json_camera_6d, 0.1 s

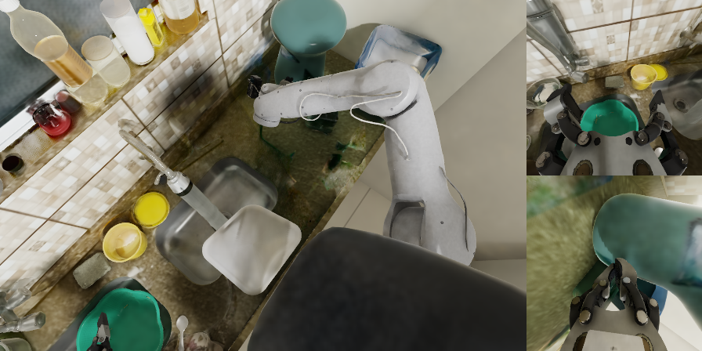R 93 -311 927, 29 -48 82, 23 -80 -55, 0. L -412 341 571, -59 -63 50, 80 -55 25, 121. Camera 869, 0 -34 -94
{"right": {"position": [0.093, -0.311, 0.927], "rotation": [-0.927, -0.354, 0.124, 0.232, -0.801, -0.552], "gripper": 0.000}, "left": {"position": [-0.412, 0.341, 0.571], "rotation": [-0.119, -0.543, -0.831, 0.796, -0.553, 0.247], "gripper": 0.121}}

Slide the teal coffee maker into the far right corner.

{"right": {"position": [0.093, -0.309, 0.929], "rotation": [-0.927, -0.353, 0.124, 0.231, -0.801, -0.553], "gripper": 0.000}, "left": {"position": [-0.412, 0.341, 0.571], "rotation": [-0.119, -0.543, -0.831, 0.796, -0.553, 0.247], "gripper": 0.121}}
